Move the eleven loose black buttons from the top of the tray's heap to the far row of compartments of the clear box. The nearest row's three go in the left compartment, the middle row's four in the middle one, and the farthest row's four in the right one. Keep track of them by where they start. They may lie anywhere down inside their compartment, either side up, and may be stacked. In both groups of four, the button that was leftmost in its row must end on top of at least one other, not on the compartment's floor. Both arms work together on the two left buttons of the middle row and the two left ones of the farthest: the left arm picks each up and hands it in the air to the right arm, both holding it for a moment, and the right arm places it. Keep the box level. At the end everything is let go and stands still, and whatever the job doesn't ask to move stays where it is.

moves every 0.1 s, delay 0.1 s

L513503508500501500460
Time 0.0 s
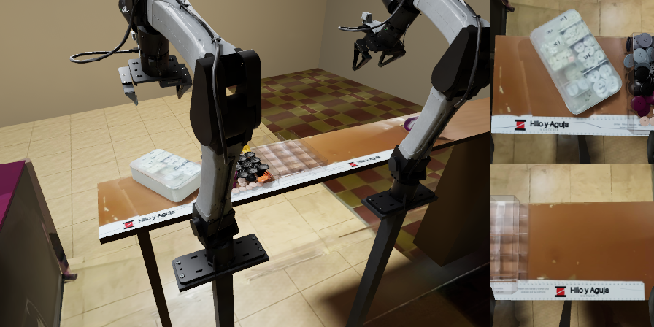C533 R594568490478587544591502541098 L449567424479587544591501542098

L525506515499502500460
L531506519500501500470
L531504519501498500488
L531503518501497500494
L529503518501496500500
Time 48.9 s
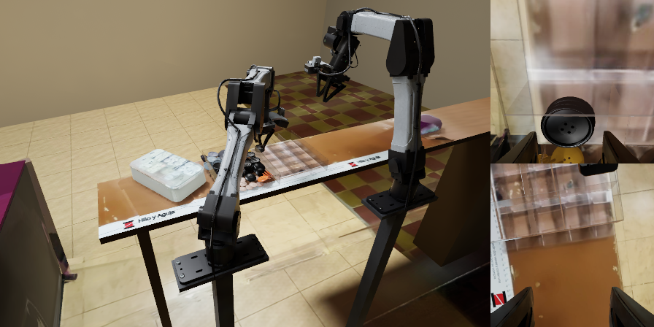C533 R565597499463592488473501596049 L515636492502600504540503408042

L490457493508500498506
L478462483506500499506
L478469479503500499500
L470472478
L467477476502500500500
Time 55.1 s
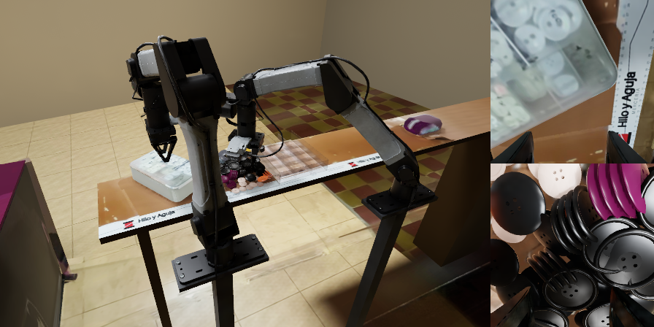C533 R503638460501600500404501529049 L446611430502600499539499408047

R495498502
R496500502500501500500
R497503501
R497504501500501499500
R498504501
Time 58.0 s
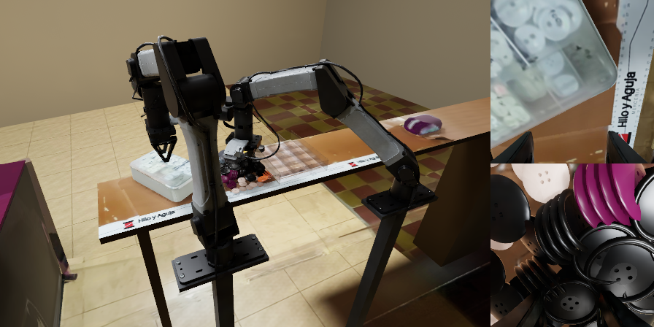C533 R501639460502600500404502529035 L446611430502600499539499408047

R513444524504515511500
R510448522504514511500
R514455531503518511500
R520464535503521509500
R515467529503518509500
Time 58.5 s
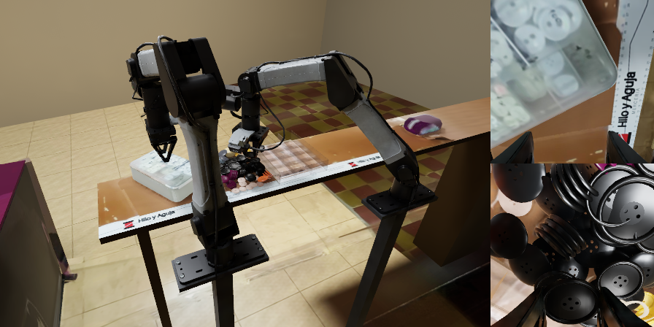C533 R508634466501600500411501545035 L446611430502600499539499408047

R516466532504520510500
R517465534504521511500
R513465528504517510500
R516465532504519510500
R517467534505521510500
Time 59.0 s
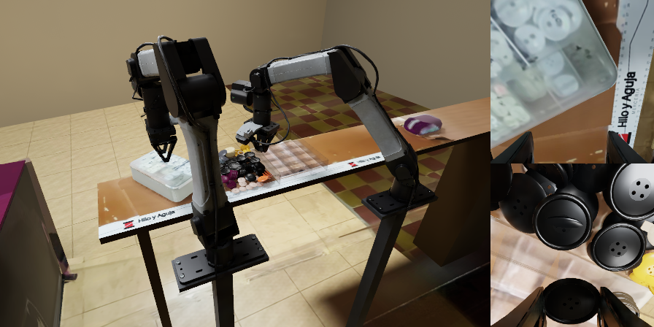C533 R516634476501600500423500564035 L446611430502600499539499408047

R514467528505517510500
R514468530505518510500
R513469528505517510500
R514470528505517510500
R509469523505513509500
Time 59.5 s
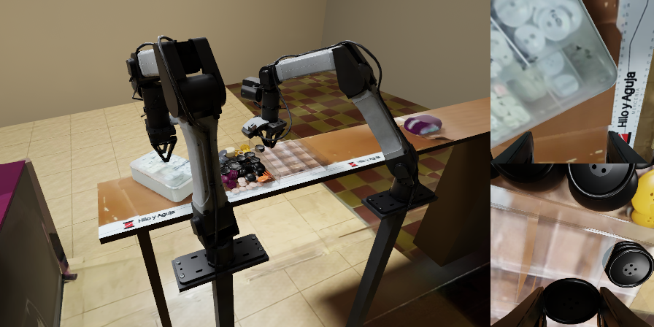C533 R524635485500600501439499580035 L446611430502600499539499408047

R506470519505511509500
R504473517506510509500
R504475517506510509500
R506476517505509508500
R506478517505508507500
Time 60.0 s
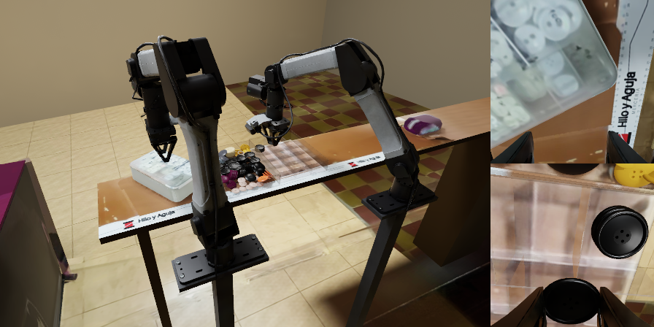C533 R526635489498600502449497586035 L446611430502600499539499408047

R506480516505508507500
R506480516505508506500
R507481515504508506500
R505481513504506506500
R503480511504504506500
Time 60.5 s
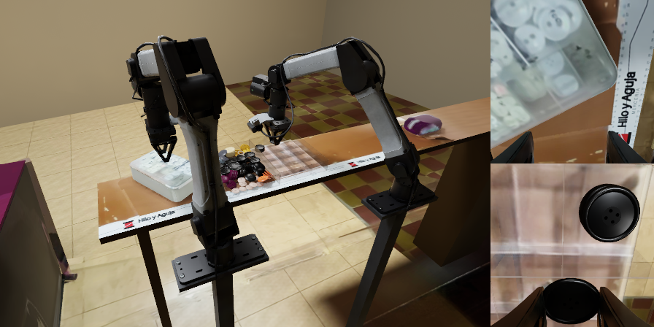C533 R528636492497600503455496589035 L446611430502600499539499408047

R502479509504503505500
R500477509505502506500
R500477510505502506500
R500477510505502506500
R499476509505502506500
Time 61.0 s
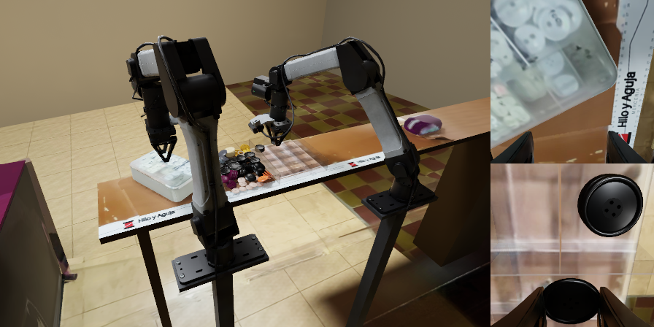C533 R529636492497600503456496590035 L446611430502600499539499408047

R498478506504501505500
R498485503503500503500
R499494501
hold
hold
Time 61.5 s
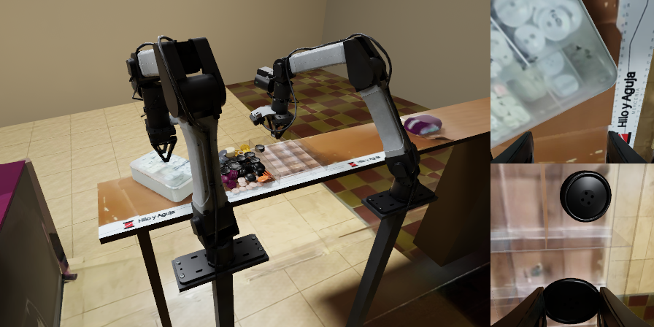C533 R528631494492599506458491590035 L446611430502600499539499408047

hold
R501512500498500498500
R501521499496500496500
R502527499495500494500
R502532499494500493500
R502530500495500494500
R500523501496500496500
R500515502497500497500
R500515501497500497500
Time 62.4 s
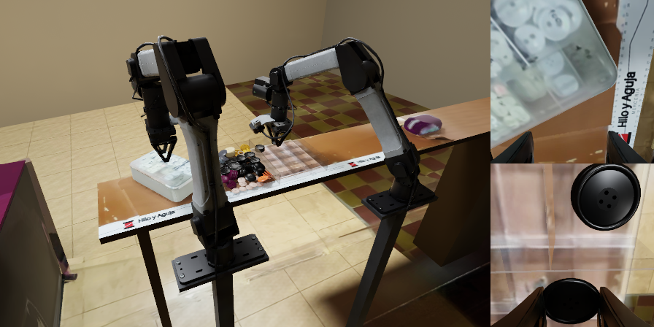C533 R529638493498600502457497590035 L446611430502600499539499408047

R500516501497500497500
R500517500497500497500
R500518500497500496500
R501517500497500496500
R500515500497500497500
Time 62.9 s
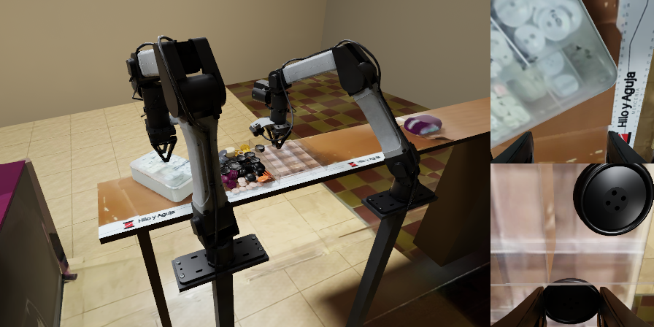C533 R530641493500600500457500590035 L446611430502600499539499408047

R499512501
R499509501
R499509501
R499509501
R499509501
R500508500
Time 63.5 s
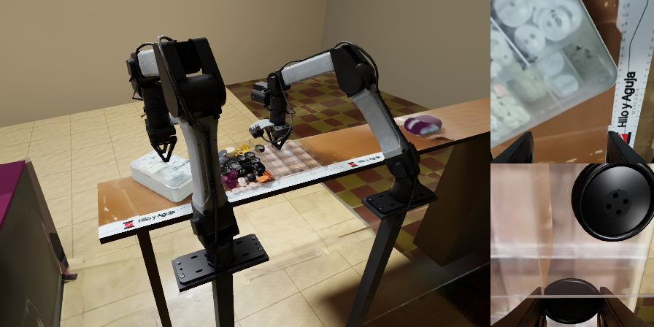C533 R530643494501600500457501590035 L446611430502600499539499408047

R500505500
hold
hold
hold
hold
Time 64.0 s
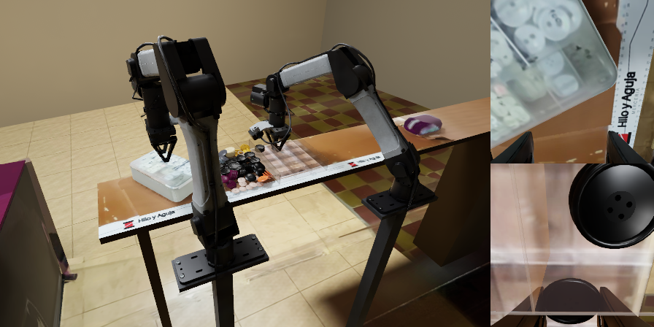C533 R530644494502600499458502591035 L446611430502600499539499408047

hold
R500501499500500500516
R500500499500500500516
R500500499500500500510
hold
hold
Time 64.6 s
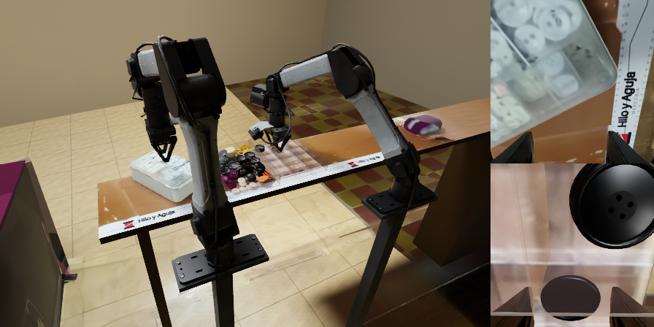C533 R530644494502600499458502591050 L446611430502600499539499408047

hold
R497486501502500503500
R495472503505500506500
R493452505508500510500
R491433507511500513500
R481432494509497511500
R471442481505494506500
R463463472502493502500
R457479467501492501500
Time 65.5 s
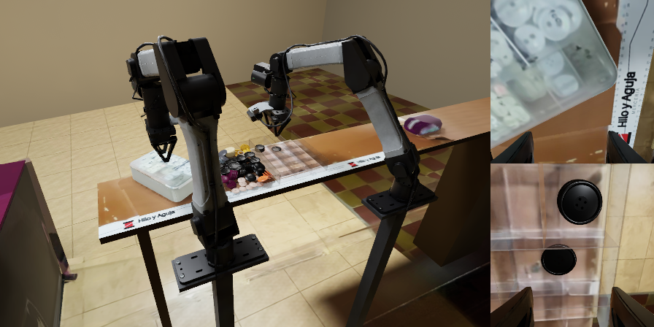C533 R523622491492600506454491588050 L446611430502600499539499408047

R464497471500494499500
R469505473499495498500
R468502473499496498500
R468498474500496499500
R466504472500495499500
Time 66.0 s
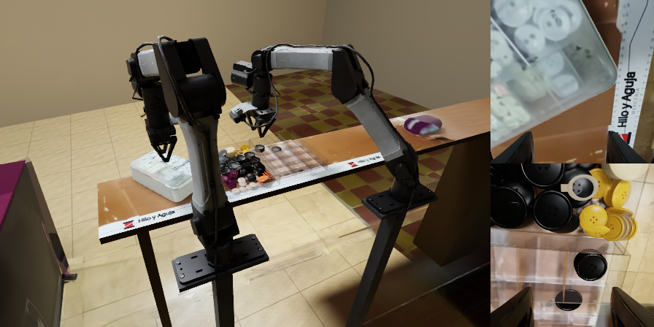C533 R509622480494600504446494584050 L446611430502600499539499408047

R469510473500495499500
R472513476499495498500
R482510483500497499500
R486511489500497500500
R491512491
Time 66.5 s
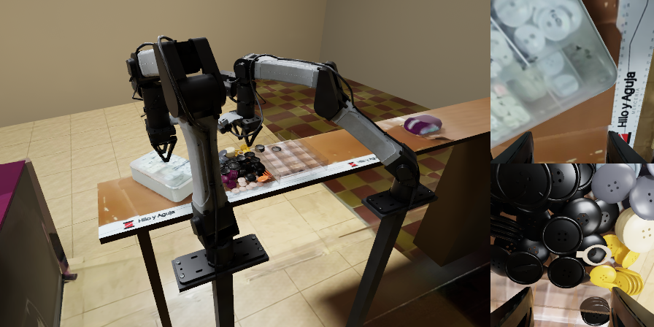C533 R501626472497600502441497581050 L446611430502600499539499408047

R490515491500497500500
R491517489500497499500
R494518488499497497500
R496519488499497497500
R495518490499497498500
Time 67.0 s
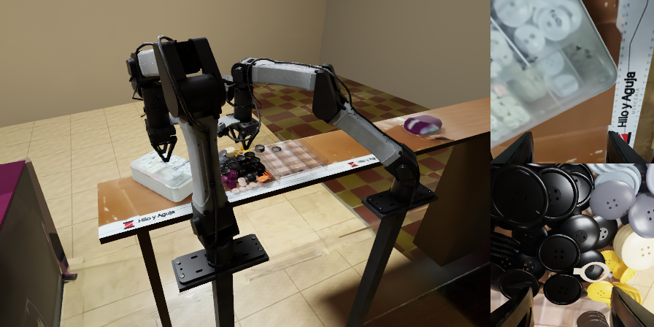C533 R499630471497600502440497580050 L446611430502600499539499408047

R495513491499497499500
R496513490499497498500
R496514490499497498500
R496512490499497498500
R496507491500497499500
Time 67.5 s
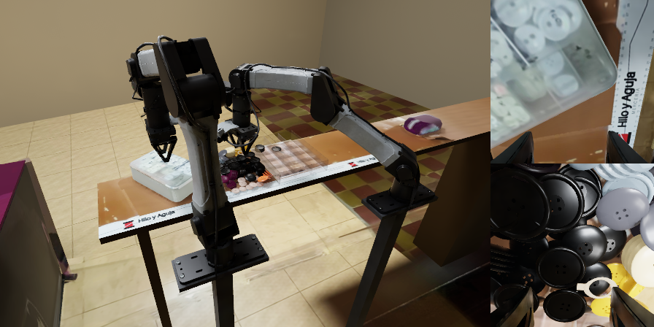C533 R498633471498600501440498580050 L446611430502600499539499408047

R496505493
R496503493
R496503493
R497503494
R499503497
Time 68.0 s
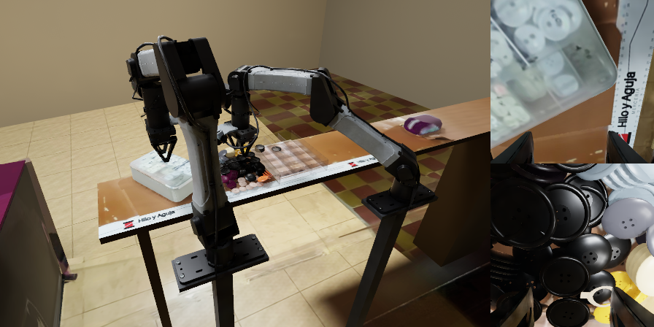C533 R497634469498600501438498579050 L446611430502600499539499408047

R501503500
R502503500
R502502500
R502502501
R502502501
R502502500
R502502501
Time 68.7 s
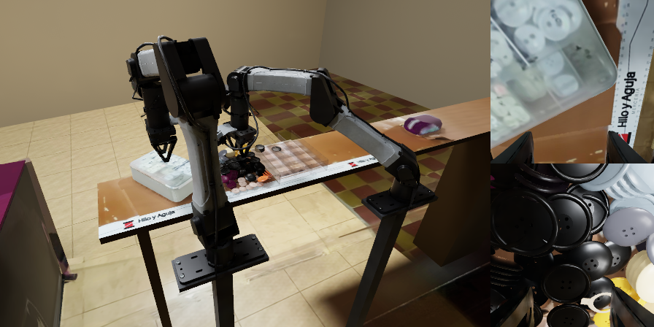C533 R497634468498600501438498578050 L446611430502600499539499408047

hold
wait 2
R501504501500500499500
R502508501
R502511501499500498500
R502509500
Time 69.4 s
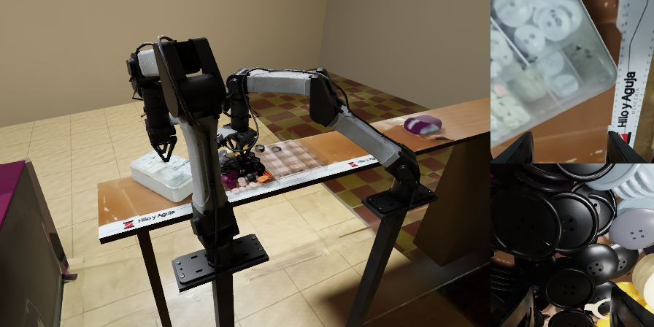C533 R498637468500600500437500578050 L446611430502600499539499408047

R500505501499500499500
R501505501
R500506501499500499500
R500503500
R499503500
